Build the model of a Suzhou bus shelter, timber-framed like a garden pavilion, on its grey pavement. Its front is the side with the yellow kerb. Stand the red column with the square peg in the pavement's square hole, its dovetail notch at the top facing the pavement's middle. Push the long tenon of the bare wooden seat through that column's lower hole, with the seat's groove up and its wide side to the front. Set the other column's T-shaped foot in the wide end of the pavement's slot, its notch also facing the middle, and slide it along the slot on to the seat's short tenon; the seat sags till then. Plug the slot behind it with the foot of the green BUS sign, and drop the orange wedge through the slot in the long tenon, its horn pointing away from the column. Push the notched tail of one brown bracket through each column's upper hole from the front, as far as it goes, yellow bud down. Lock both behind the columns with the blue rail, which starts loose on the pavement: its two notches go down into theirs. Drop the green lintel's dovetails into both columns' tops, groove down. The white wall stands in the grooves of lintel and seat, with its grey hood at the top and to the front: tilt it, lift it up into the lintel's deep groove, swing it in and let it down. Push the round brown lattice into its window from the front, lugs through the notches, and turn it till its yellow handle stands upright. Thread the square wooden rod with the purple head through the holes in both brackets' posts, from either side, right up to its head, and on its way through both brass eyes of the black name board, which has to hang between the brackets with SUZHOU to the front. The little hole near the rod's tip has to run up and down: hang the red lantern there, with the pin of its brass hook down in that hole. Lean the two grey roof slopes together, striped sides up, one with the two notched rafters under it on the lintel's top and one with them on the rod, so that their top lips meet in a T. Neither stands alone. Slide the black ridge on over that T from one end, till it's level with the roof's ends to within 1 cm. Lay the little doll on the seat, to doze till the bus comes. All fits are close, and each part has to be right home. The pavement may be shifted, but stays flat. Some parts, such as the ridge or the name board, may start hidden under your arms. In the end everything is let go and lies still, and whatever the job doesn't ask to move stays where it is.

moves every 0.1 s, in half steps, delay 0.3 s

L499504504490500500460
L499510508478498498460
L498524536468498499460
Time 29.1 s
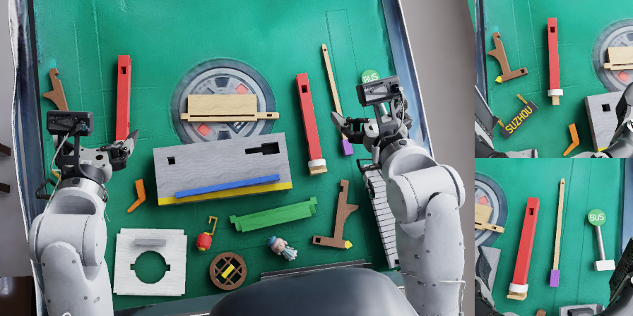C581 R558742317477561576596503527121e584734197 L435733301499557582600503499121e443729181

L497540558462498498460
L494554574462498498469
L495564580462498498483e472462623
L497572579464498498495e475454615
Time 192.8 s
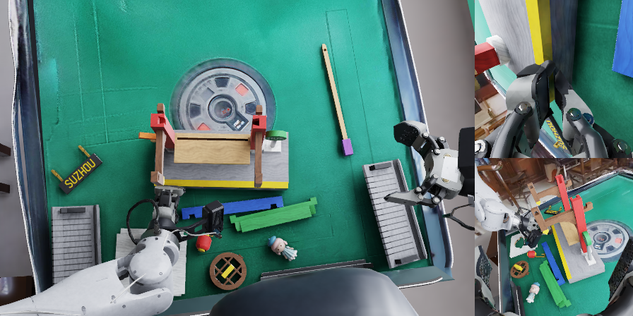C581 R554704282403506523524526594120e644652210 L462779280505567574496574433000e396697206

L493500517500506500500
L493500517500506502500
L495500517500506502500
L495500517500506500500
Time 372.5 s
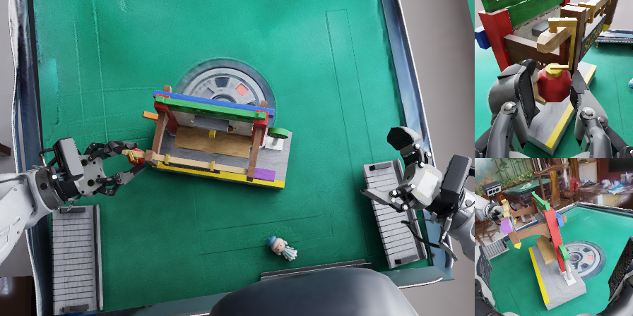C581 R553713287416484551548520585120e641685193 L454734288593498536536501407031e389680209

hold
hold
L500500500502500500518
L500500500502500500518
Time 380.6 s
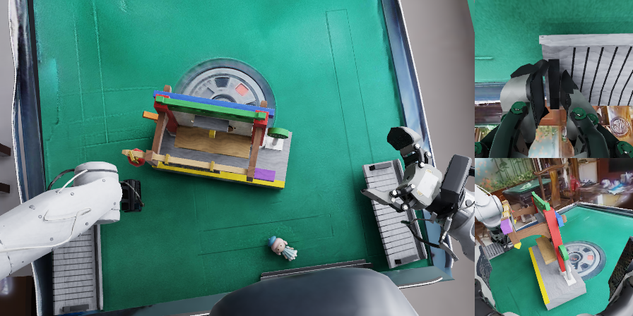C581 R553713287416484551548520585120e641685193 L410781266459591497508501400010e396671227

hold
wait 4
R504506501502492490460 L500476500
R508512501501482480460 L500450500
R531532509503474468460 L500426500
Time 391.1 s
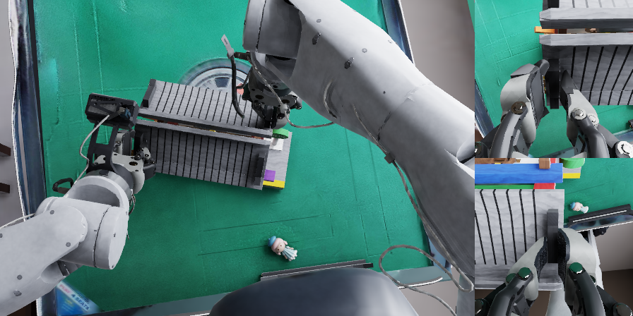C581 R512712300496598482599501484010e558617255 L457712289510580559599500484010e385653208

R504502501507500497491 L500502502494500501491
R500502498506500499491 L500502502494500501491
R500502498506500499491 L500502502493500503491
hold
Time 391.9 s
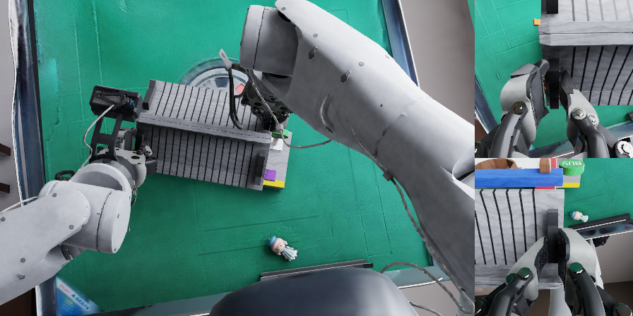C581 R511713300497599489599501484010e557615252 L458713289509584553599500483010e387651211

R498500498500500500518 L498500500500500500518
R500500500500500500514 L498500500500500500514
hold
hold
hold
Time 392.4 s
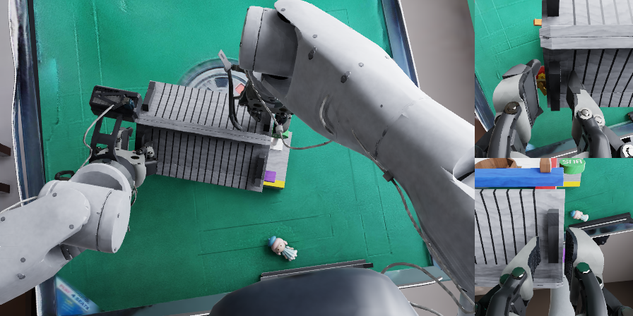C581 R511713300497599488599501484026e557614252 L457713289509584553599500483026e387651211

hold
R501478504 L498482488
R501456506 L498464477
R500442512 L498450473
R502442511 L497448471
R501466508 L499466484
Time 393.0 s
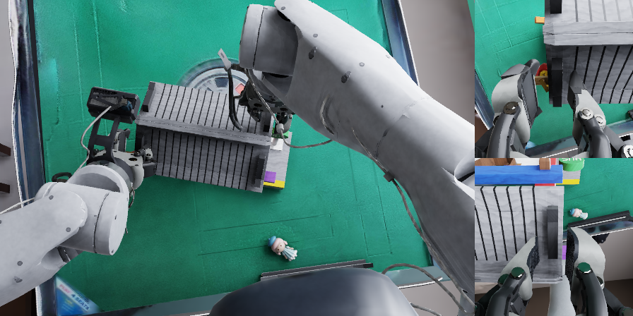C581 R511707300497599488599501484026e557613250 L456709286509585552599500483026e386650208

R501488506 L501486496
hold
hold
hold
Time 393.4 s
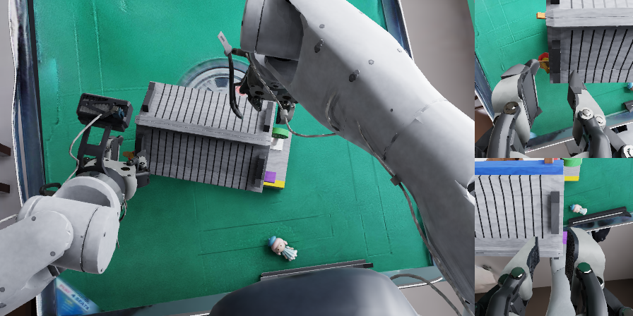C581 R511701301497599489599501484026e557611249 L456704283509584553599500483026e385649205

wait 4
R506484501502496502495 L493482491500500500540
R512466504504492503495 L483464483502502498540
R529466499507484507500 L465444478511508498540
R542476493511476510500 L452438474517512497540
R565492474514466516500 L441442476526518492540
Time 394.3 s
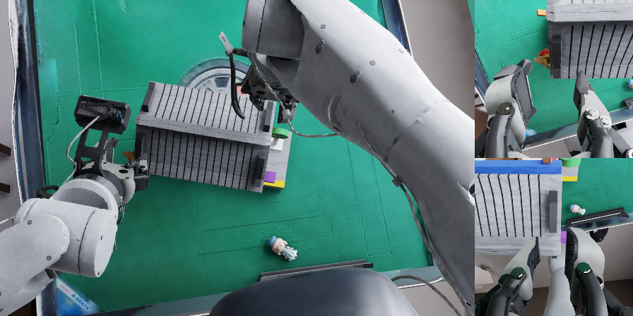C581 R513698301497599489599502487023e560609247 L455700281510584553598500482057e384650199

R577504462517458519500 L435450477532522489537
R590518446517454521500 L434466483534520487522
R594528442518452523500e656496448 L439478486535520485510
R593540436517454523500e660516449 L445498487533520481500
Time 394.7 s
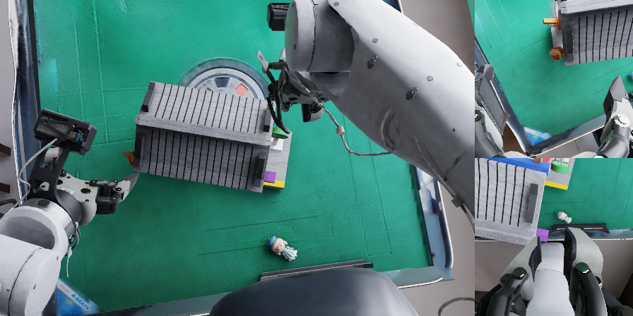C581 R525697298489599499599511513022e575604240 L444689276523574564594499467111e383656176

R586544433516454525500 L443506491536518478500
R582550432517456523500 L445518491537518474500e542512426
R578554434517458523500 L446526493539518472500e530506454
R569556434515458523500 L450536494534514475500
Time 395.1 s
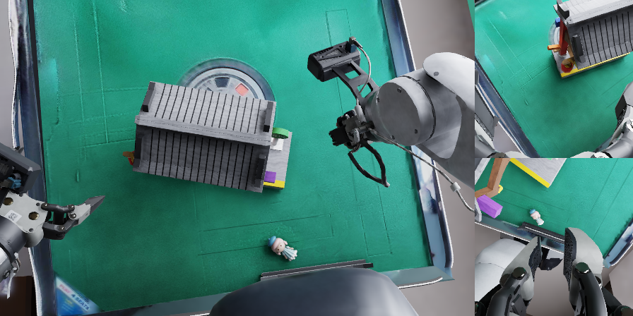C581 R544705288474596507585519550022e602604229 L435685274543549575586501450120e390666152

R563556437513462522500e604578434 L458538497530510477500
R556556442513466520500e585576437 L470532499530510479500
R546554445513468520500 L474532500528510480500
R541554446511468518500 L478530500525508482500e482512534
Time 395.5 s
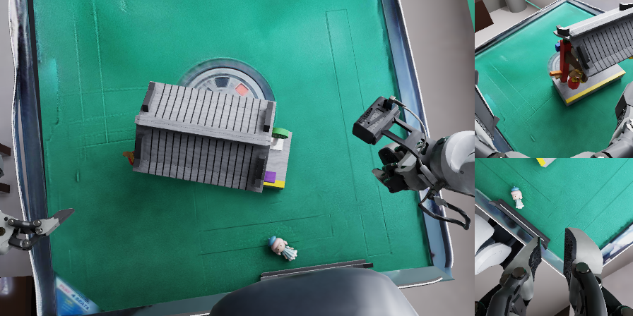C581 R560716276460591508561520577022e623614217 L426689273559518579579503439120e395670146

R541556448511470518500 L479530503525506482500e477500539
R539558450510472516500 L482536501523506483500
R538560452510472516500 L482538501523506485500
R532564451512472516500 L486536502523506485500
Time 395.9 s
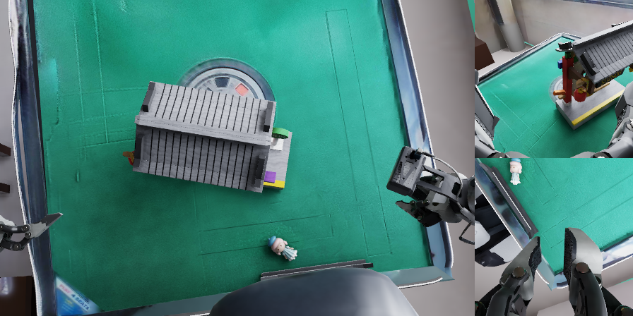C581 R570728265448585505537517592022e634626207 L422693273565492576576506435120e392674151

R528570450510474516500e515534507 L488538502520506487500e470494574
R521578445510472516500e515538523 L488538502518504489500e479510566
R522590437510470514500 L489538502516504490500
R506594436508472513500 L491534505516502490500
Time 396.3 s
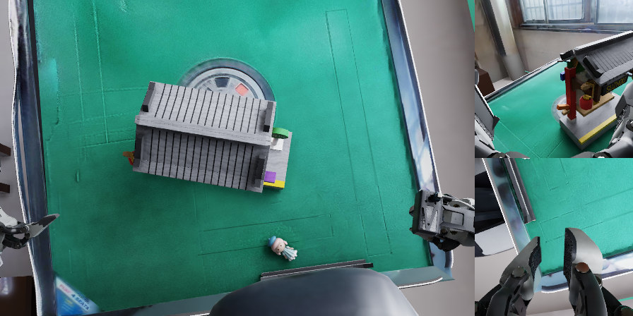C581 R577741256439579501514510599022e639635204 L418699273565470570575509434120e389678161

R495594442506476513500 L493530505515502492500
R479578454502482511500e513564534 L495516503509500495500
R473566465501490506500e507556530 L495506503e512524498
R470548475501494504500 Le509514493
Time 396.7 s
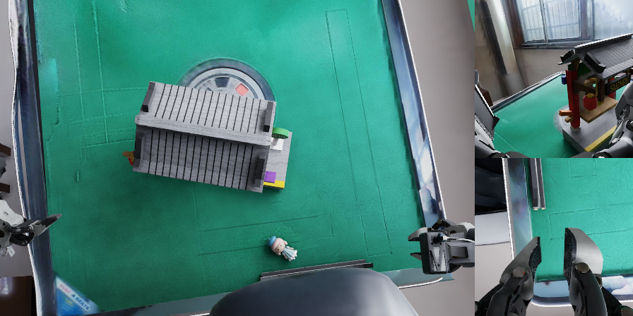C581 R580759245433574494492501600022e642645209 L417706273565459564573513433120e389685168

R471538481
R481520493 L498504498
R491506494 L498506498
L500504498
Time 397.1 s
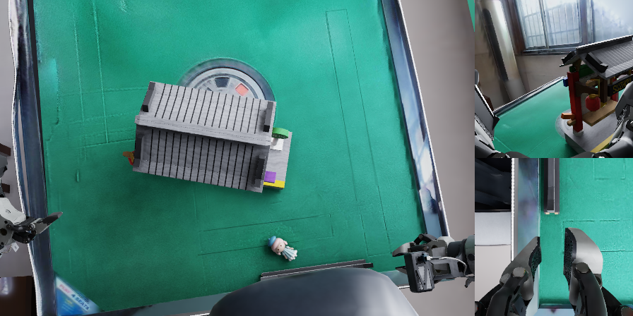C581 R575770240432573492487499599022e644654212 L417706273564457564574513434120e391690168

hold
hold
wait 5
R486518498500498502500
R474530496
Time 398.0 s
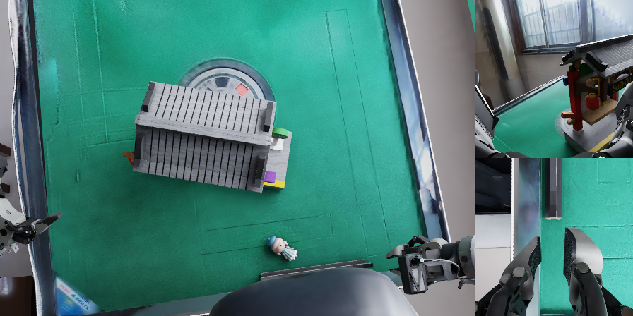C581 R575771239432572491487499599022e644657213 L417707273564458564574513434120e391690168

R476526498
R480520501
R482520501
R482518499
R488512500
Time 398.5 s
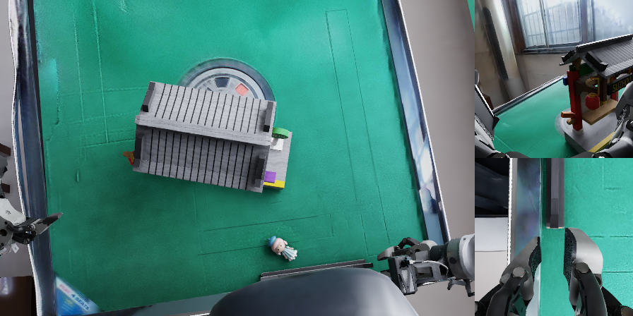C581 R570776238431572491486500599022e644663213 L417707273564458564574513434120e391690168

R491510503
R493510503
R491510503
R490510500
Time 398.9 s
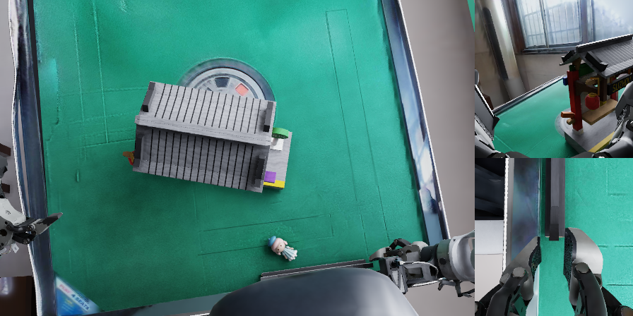C581 R567778238431572490486500599022e644667213 L417707273564458564574513434120e391690168

R490510500
R494508501
R500504502502500500479
R502502502502500500479
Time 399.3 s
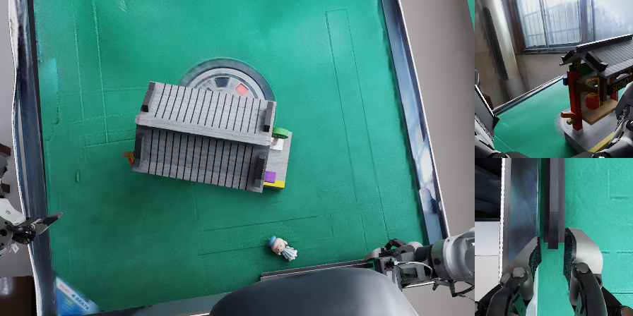C581 R565780238431572490486500599022e644669213 L417707273564458564574513434120e391690168

R502502502500500500489
R504502501500502500492
R504500501500502500492
R504500501498500500492
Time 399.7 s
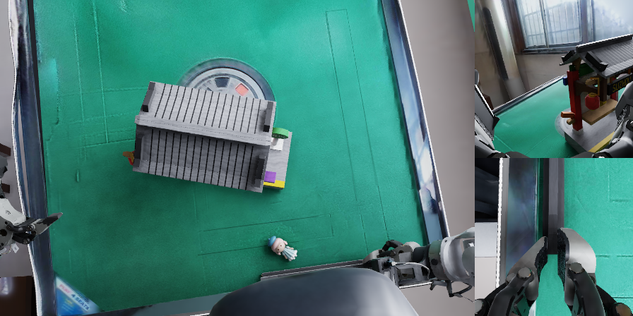C581 R565781238431571491486499599009e644670213 L417707273564458564574513434120e391690168

hold
R501502504
R501502504
R501502504
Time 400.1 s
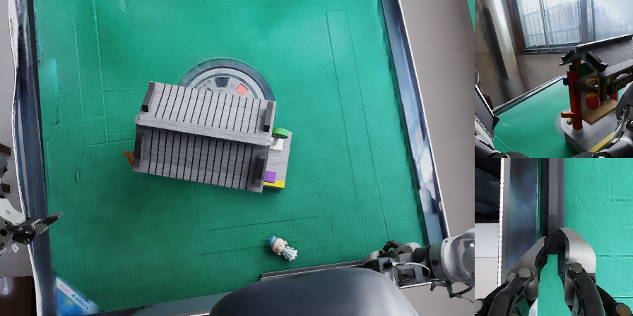C581 R565781237430571490486500599009e644670213 L417707273564458564574513434120e391690168

R501500504
R501500504
R501502504
R501502504
R501500504
R501500504
R501502504
R503502505
R503500505
R501476504
R501452504
R505428509
R512418514
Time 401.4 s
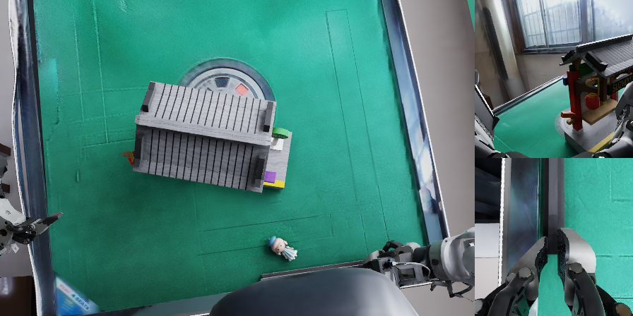C581 R565778237430571490486500599009e644666213 L417707273564458564574513434120e391690168

R518402527501500494492
R524394540497500491492
R524390554499500492492e470386507
R522392562501502492492e462388510
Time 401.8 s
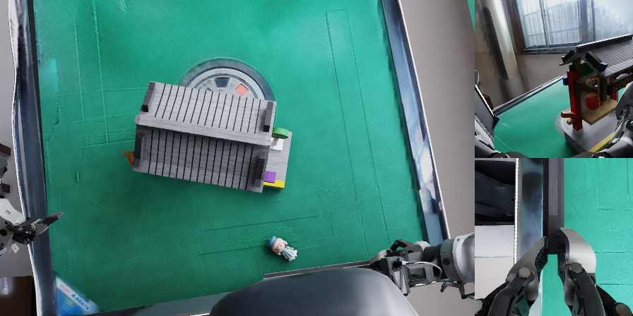C581 R566764239431571490487502599009e643653213 L417707273564458564574513434120e391690168

R523400556498502489492
R520402562500504490492
R514400573503506492492
R513402579505508495492e442414509
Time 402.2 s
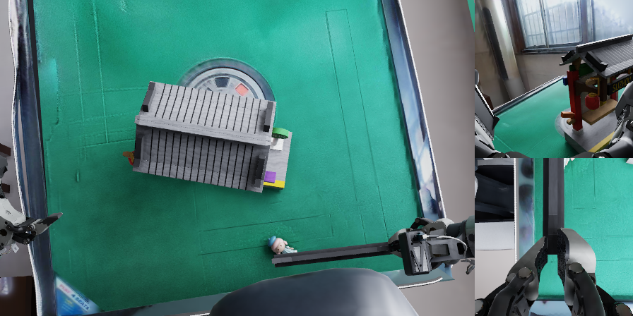C581 R570739251434575489490506599009e637632212 L417707273564458564574513434120e391690168

R513402581507512497492e433410515
R514410575505512495492
R508412572508516499492
R503412571512518502492e443444491
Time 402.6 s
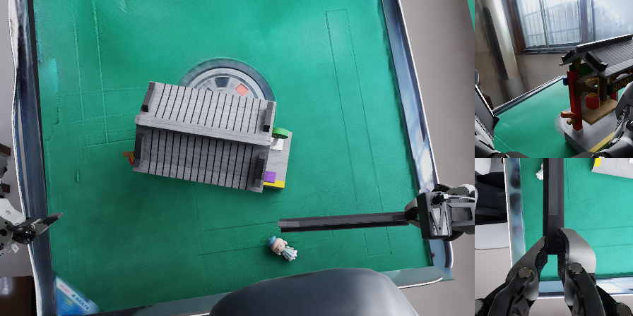C581 R571722264434575494497505600009e629620211 L417707273564458564574513434120e391690168

R493424556512518504492e441446490
R489440541512518504492
R487466520508510503492
R487486506504504501492
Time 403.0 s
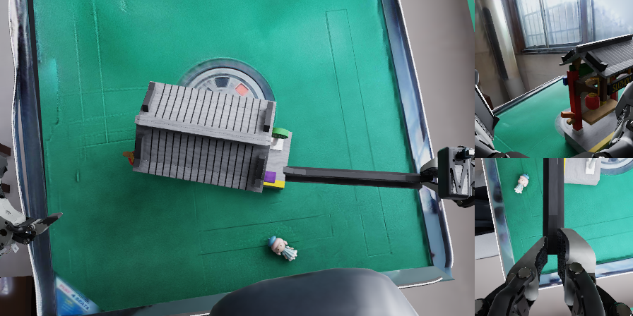C581 R571705277433573507510499600009e620609211 L417707273564458564574513434120e391690168

R486494502e471480505
R484492501502502500492e468480509
R488496500
R492498499
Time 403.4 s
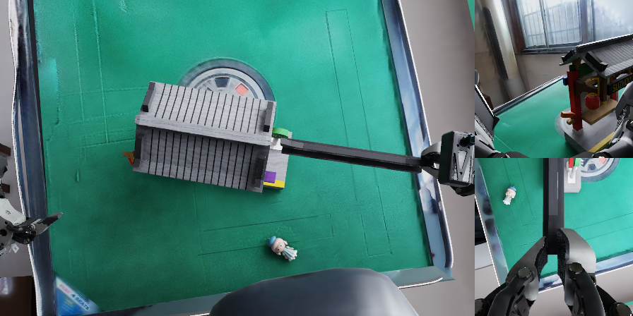C581 R568700280431572513515496599009e615605209 L417707273564458564574513434120e391690168

R496498499
hold
hold
R500496502
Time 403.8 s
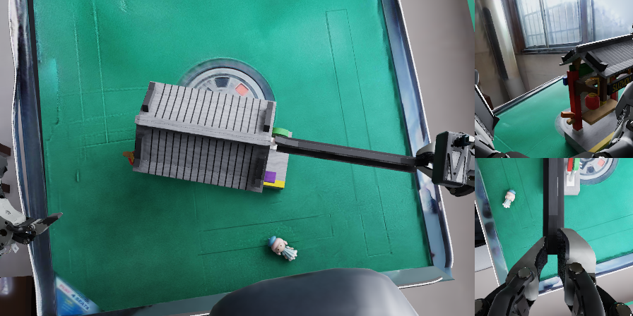C581 R567700280432572514516496599009e611603210 L417707273564458564574513434120e391690168

R500496502
R498498502
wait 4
R494498501502500502492
R488500502
R486500502
R488502500
R494502501
R496500501e482492509
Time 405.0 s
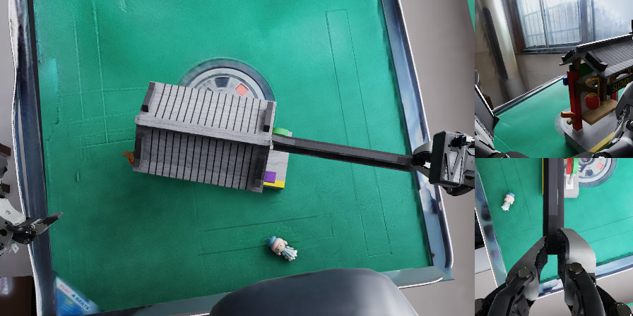C581 R565700280431571515516495599009e611602211 L417707273564458564574513434120e391690168

Re480490511
R502502502
R502502500
R500500498
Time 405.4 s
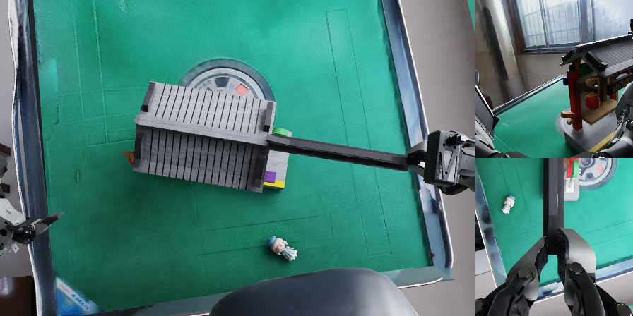C581 R564700280431571515516495599009e609602212 L417707273564458564574513434120e391690168

R498500498
R499500496
R498500498e485492506
R500500502e482492509
